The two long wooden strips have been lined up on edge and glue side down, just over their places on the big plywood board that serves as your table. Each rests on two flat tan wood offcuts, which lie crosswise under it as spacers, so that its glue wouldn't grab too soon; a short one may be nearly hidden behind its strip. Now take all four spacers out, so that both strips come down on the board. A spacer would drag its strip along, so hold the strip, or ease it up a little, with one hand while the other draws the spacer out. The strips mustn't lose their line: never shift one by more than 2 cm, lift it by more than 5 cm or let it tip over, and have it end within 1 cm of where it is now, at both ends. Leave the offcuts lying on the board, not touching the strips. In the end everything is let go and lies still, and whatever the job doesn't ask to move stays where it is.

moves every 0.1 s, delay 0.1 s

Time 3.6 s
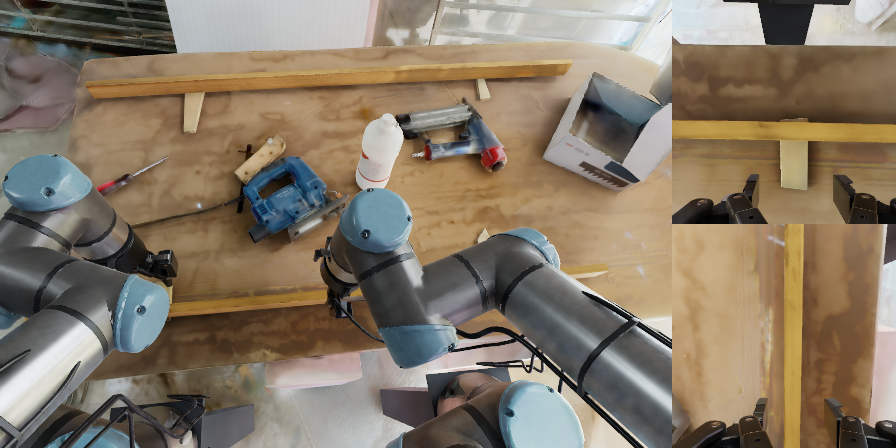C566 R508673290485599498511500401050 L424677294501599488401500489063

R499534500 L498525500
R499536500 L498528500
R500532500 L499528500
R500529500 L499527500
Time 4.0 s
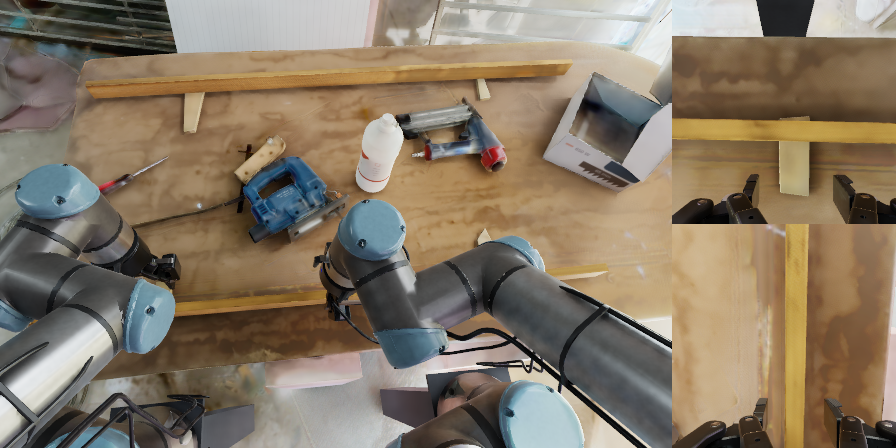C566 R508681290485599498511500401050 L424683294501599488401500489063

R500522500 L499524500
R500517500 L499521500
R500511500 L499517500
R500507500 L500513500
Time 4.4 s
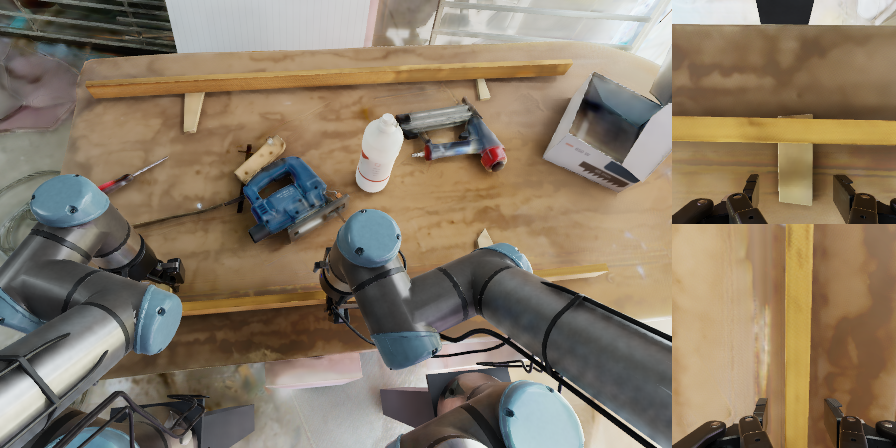C566 R508685290485599498511500401050 L424688294501599488401500489063

R500504500500501500460 L500510500
R500501500500501500460 L500507500
R500500500500501500460 L500505500
L500503500
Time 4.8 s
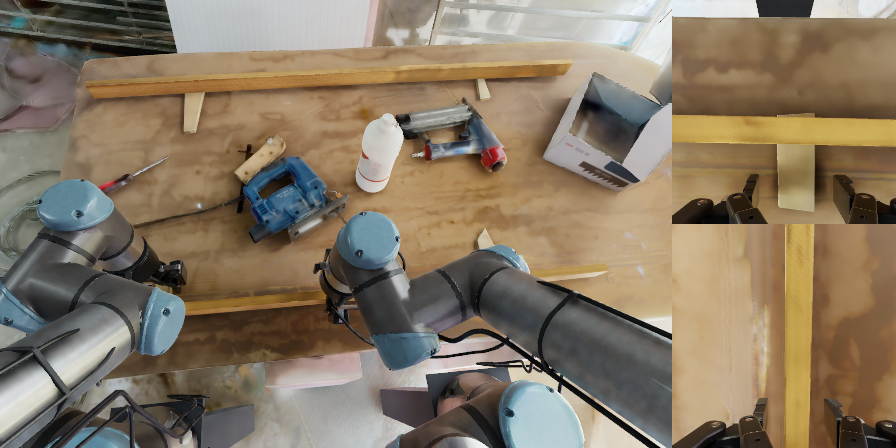C566 R508687290485599498510500401045 L424691294501599488401500489063

R500497500500500500460
R500494500500500500475
R500492500500500500481 L500500500500499500460
R499490501501500500481 L500499500500499500460
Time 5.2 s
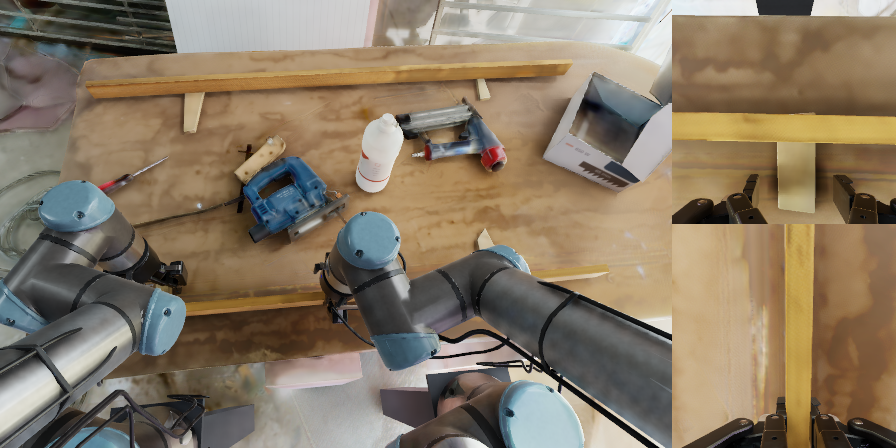C566 R508686290485599498510499401019 L424692294501599488401500489063

R499492502501500500481 L500499500500499500460
R499494502
R500496502 L500499500500500500460
R500497501 L500499501500500500461
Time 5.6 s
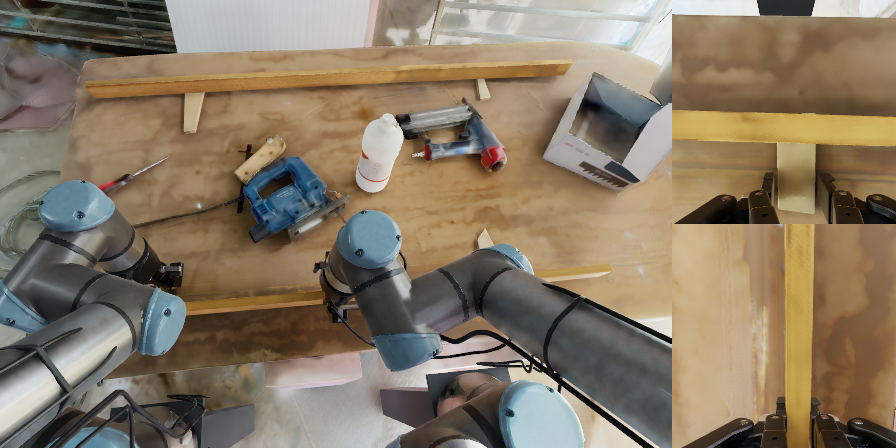C566 R508685290485599498510500400019 L424692294501599488401500488035

R500498501 L500499501500500500470
R499498501 L500499501500500500470
L500499501500500500470
hold
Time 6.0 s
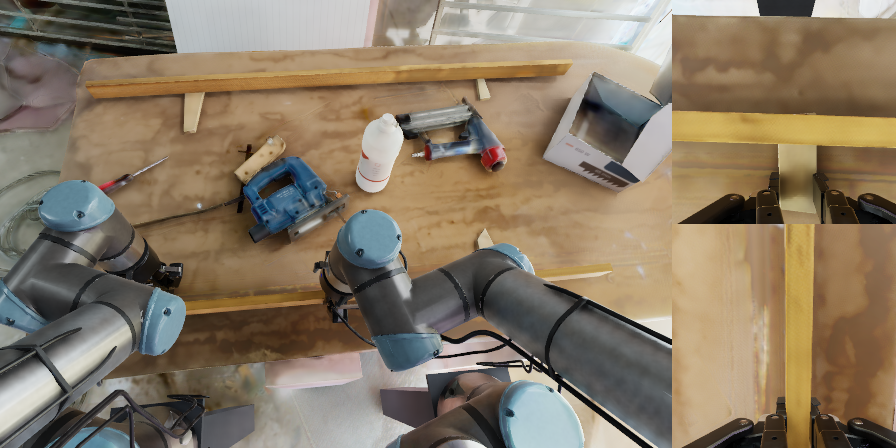C566 R508684290486599499510500400019 L424691294501599488401500488030

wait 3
L500499500
L500497500
L500497502
L499498504
L499499510
L498500516
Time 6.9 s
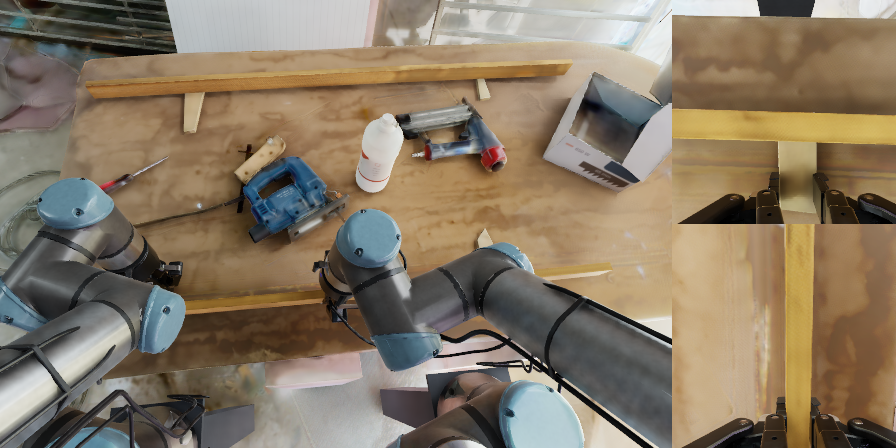C566 R508684290486599499510500401019 L424691295501599488401500488030

L497501522
L497501527
L497501527
L497501526
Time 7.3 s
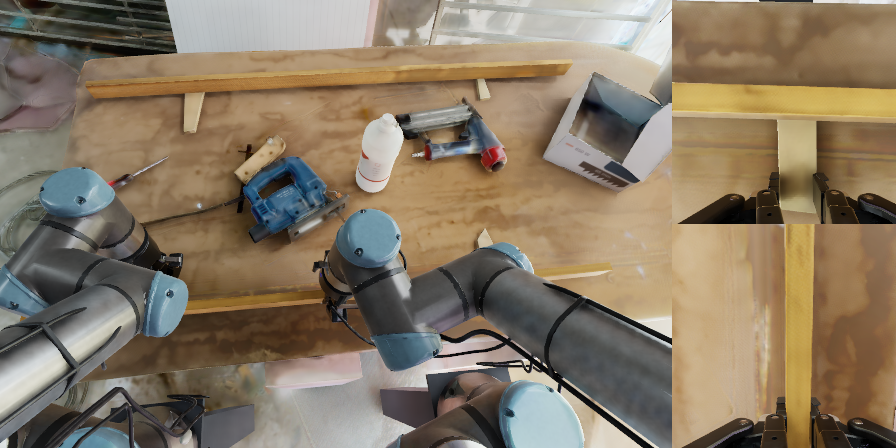C566 R508684290485599499510500401019 L423690300501599488401500488030

L497501521
L498501516
L498501511
L499501506
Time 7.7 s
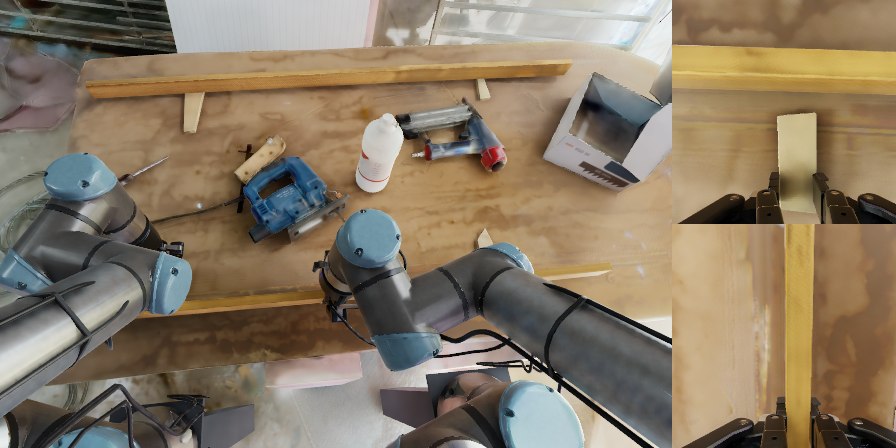C566 R508684290486599499510500401019 L423691305501599488401500488030

L499501503
hold
hold
hold
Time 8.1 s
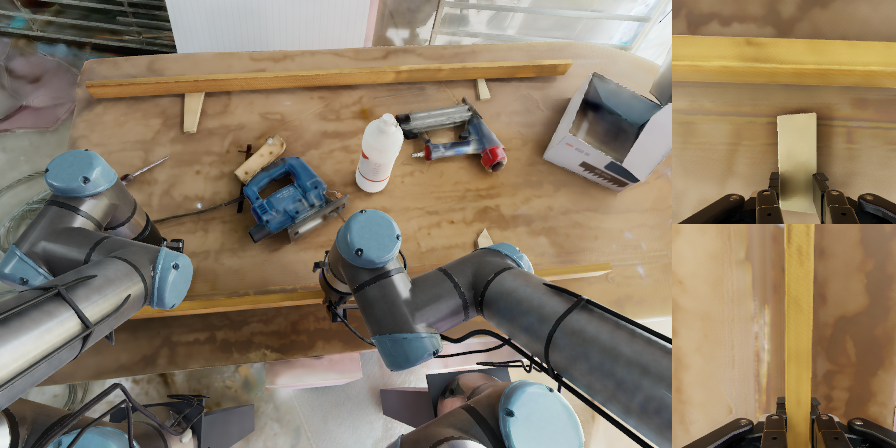C566 R508684290486599499510500401019 L423691306501599488401500488030

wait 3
R500503500
R501505500
R501507500 L500501500500500500527
R501509500 L500501500500500500527
R500508501 L500501500500500500527
R500507501 L500501500500500500527
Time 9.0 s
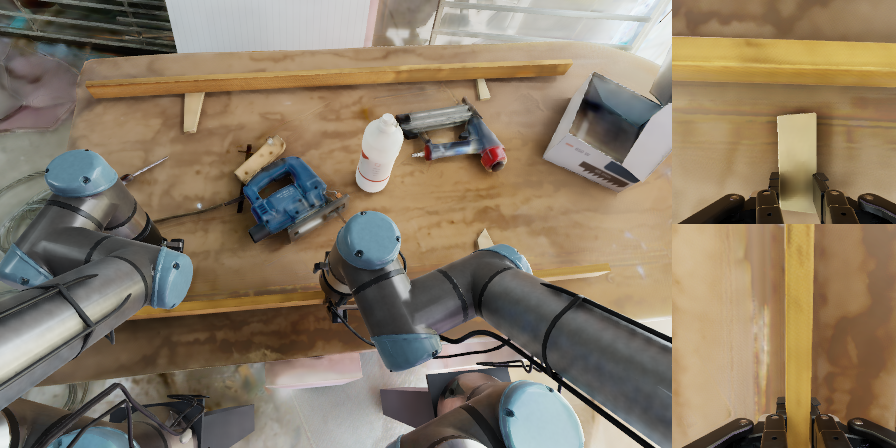C566 R508686290485599499510500401019 L423691306501599488401500488031

R500505500500500499531 L500501500500500500526
R500504500500500499531 L500501499500500500510
R500503500500500499531
R500502500500500499531
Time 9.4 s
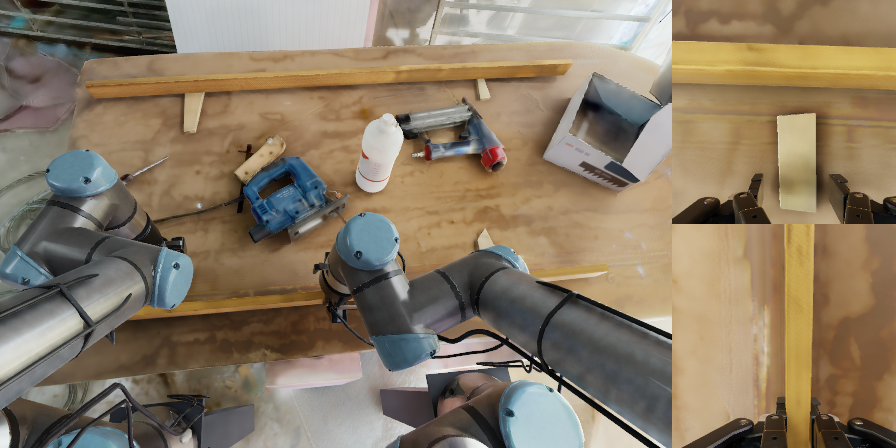C566 R508687290486599499510500401021 L422691306501599488401500488057

R500501500500500500529
R500500500500500500512
hold
hold
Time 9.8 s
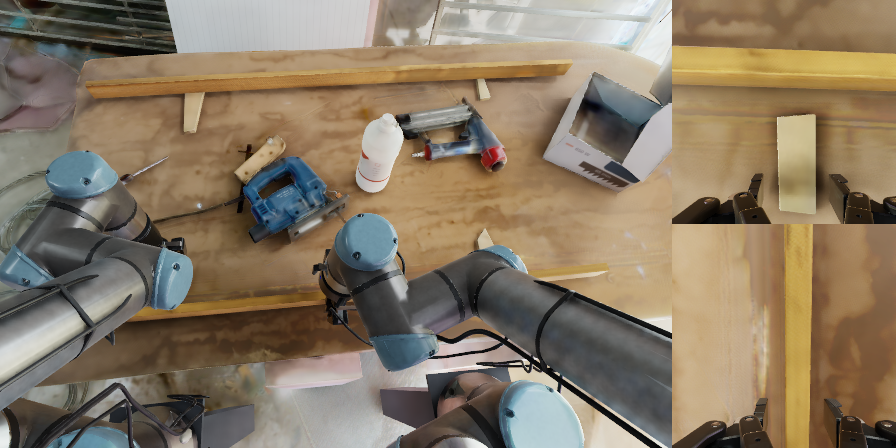C566 R508687290486599499510500401050 L422691306501599488401500488057

R500488500 L500487501
R500477500 L500476501
R501455501500503500500 L501454501500503499500
R503437501499506499500 L502435501501506499500
R520427506498514498500 L515421499502514498500
R538422510497521497500 L528411496503521497500
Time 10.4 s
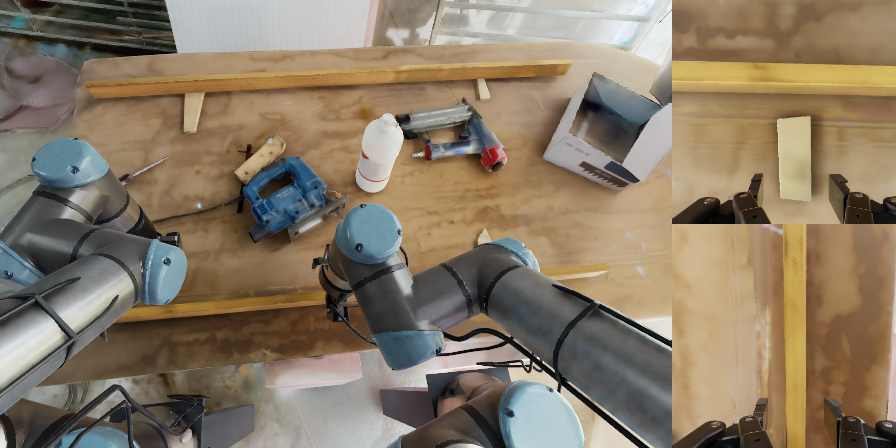C566 R508678290486599499508500400050 L423682306501599488401500490057

R562436515496530496508 L553423492505530496500
R581452519496537495508 L574437488506536495500
R594470522495543494513 L591459485506542495495
R602483523495548493513 L602475483507547494495
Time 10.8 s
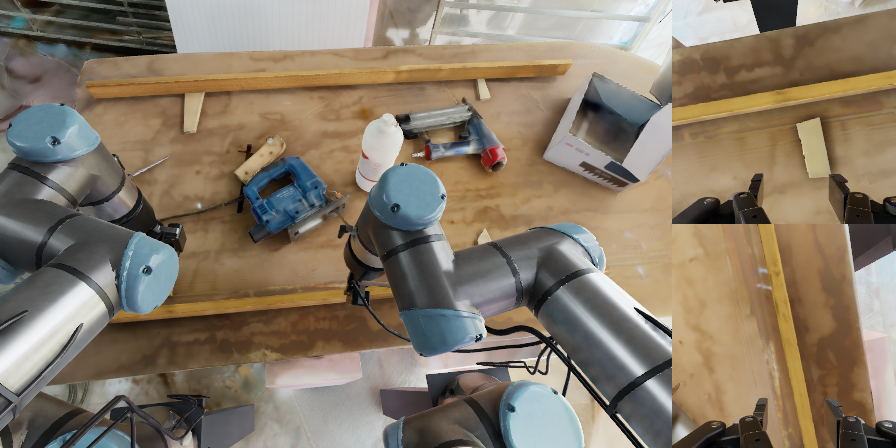C566 R524661295490599499482497402054 L436662304502600492401503516057

R606491524494552493514 L609487481507550494493
R608496524494555493509 L612494480508553494490
R609499524493556493507 L613497480508555493500
R609500524493557492500 L614499479508555493500
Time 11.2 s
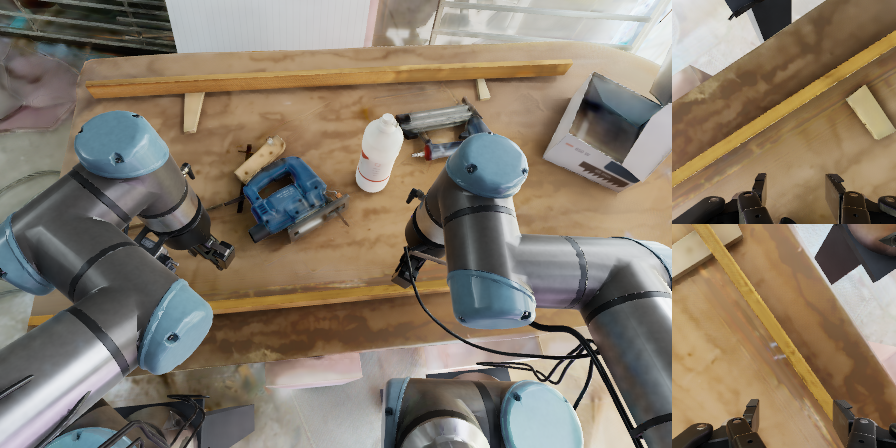C566 R549659301495600497442495419065 L462659300504600497417505555051

R609504524493556492500 L614501480508554493500
R608507525493554493500 L614503479508553494500
R600519522494551493500 L609510481507549494500
R593530521495548494500 L604516482507546494500
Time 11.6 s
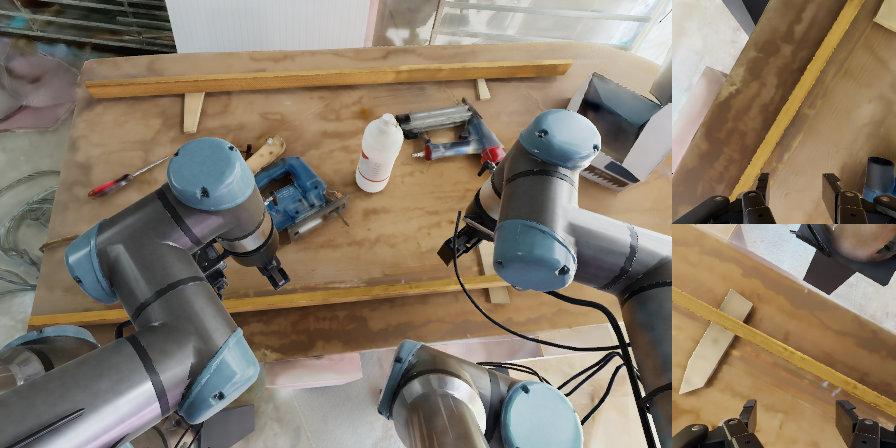C566 R572660307498600493414495449067 L486660296509600500445505583047

R576539517495542494500 L589526484506541495500
R561545513496537495500 L575533487506536496500
R544544509497527496500 L556534490504526497500
R531540505498517498500 L541533493503517498500
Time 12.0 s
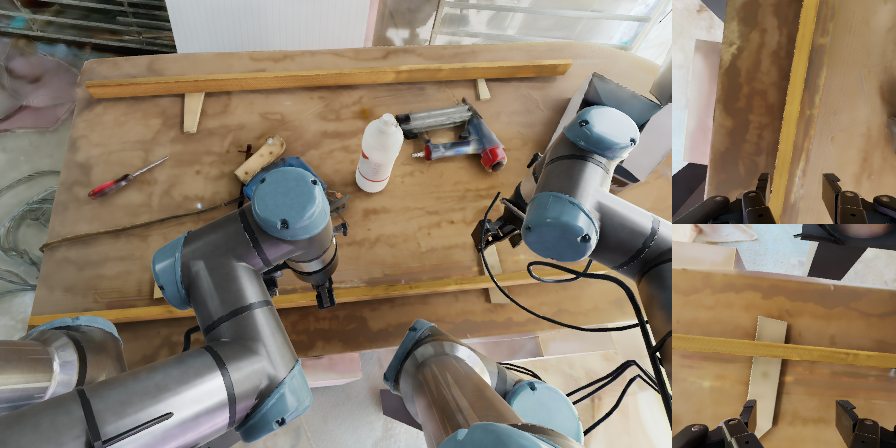C566 R592670312500599489401499487067 L510666292514599502481501598047

R519529503499510499500 L525525495501510499500
R511519501499505499500 L514517497501505500500
R505511500 L507510498
R502506499 L503505499
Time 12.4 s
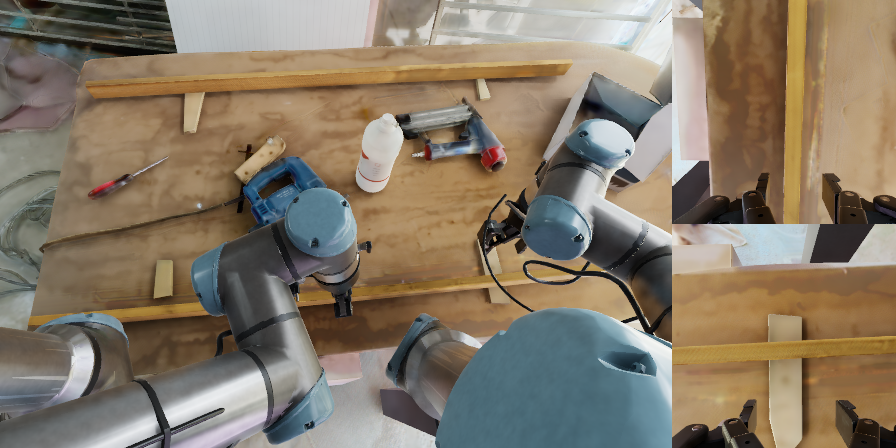C566 R597676313501599488400500494067 L516671291515599502488500599047

R501503499 L502502500
L501501500
hold
hold
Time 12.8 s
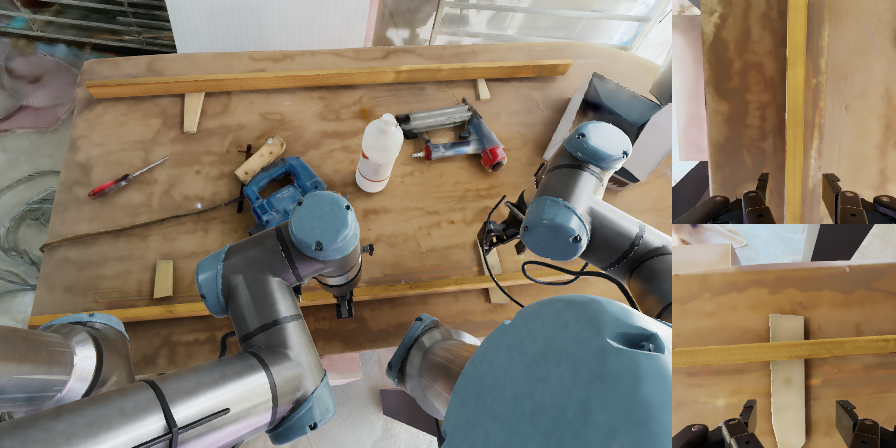C566 R597677312501599488400500495067 L516672291514599502489500599047

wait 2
R500503500 L500506500
R501507500 L500512500
R501514501500499500500 L500521500
R502520501 L499530500
R502524501 L499533500
R502527500 L499535500
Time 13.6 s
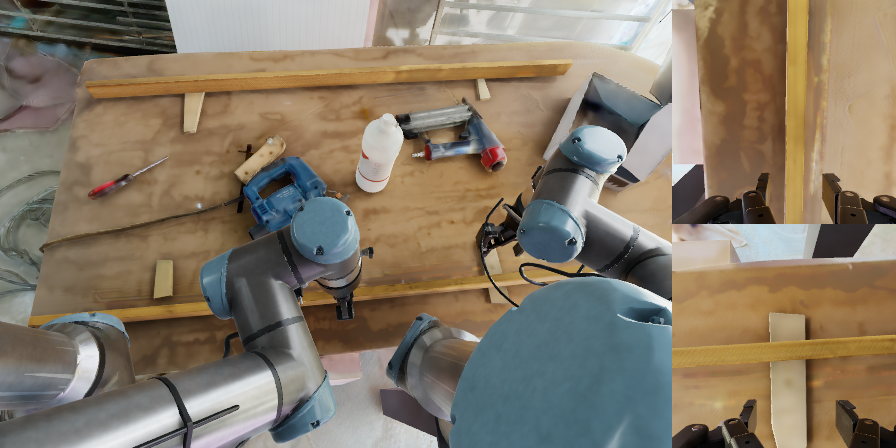C566 R597680312501599488400500495067 L517676291515599502489500599047

R501527500 L499531500
R501526500 L499528500
R500523500 L499521500
R500520500 L499516499
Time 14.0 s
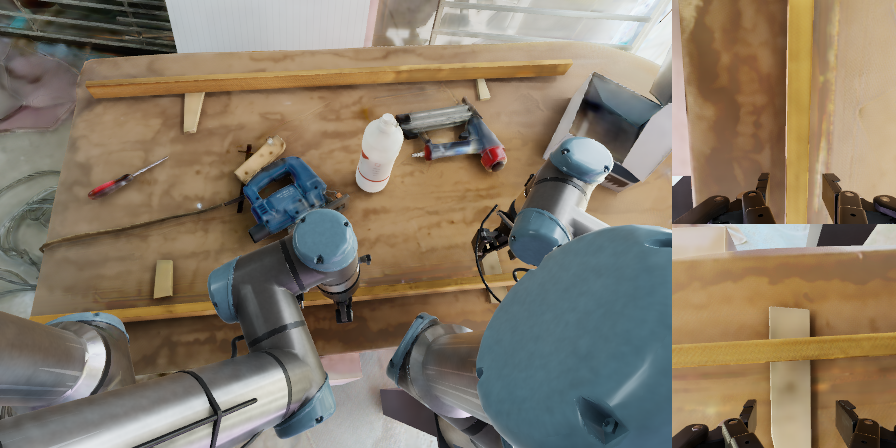C566 R598686312501599488400500495067 L517684291515599502489500599047

R500516500 L499511499
R500513500 L499507499
R500509500 L499504500500501500460
R500507500 L499502500500501500460
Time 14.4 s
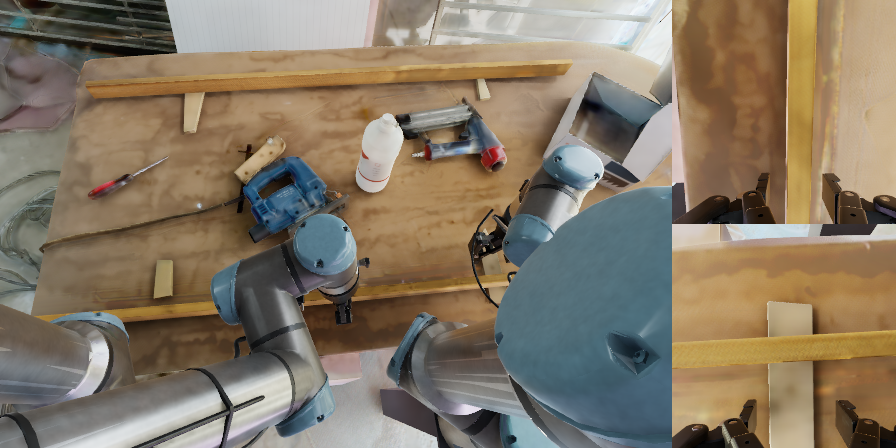C566 R598691312501599488400500494067 L517687291515599502489500599047

R500504500 L499501500500501500460
R500503500
L499497500499500500463
L499494500499500500477
